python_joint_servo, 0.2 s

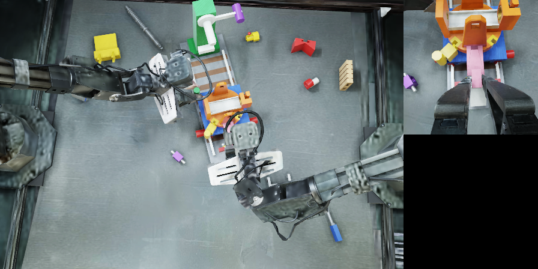R joints 19 16 18 -49 70 118, 12 -61 92, 69 19 -70, 27 -96 0, 11. L joints 18 5 41 -1 -9 0, 139 31 77, 23 -75 -62, 95 30 -1, 17. Camera -184 7 948, 25 1 -97, 5 -100 1
right.servo_j([0.331, 0.273, 0.308, -0.861, 1.214, 2.067])
right.gripper.move(0.011)
left.servo_j([0.316, 0.086, 0.712, -0.014, -0.164, 0.005])
left.gripper.move(0.017)

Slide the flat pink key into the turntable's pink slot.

right.servo_j([0.315, 0.268, 0.320, -0.883, 1.198, 2.067])
right.gripper.move(0.000)
left.servo_j([0.316, 0.086, 0.712, -0.016, -0.164, 0.007])
left.gripper.move(0.016)
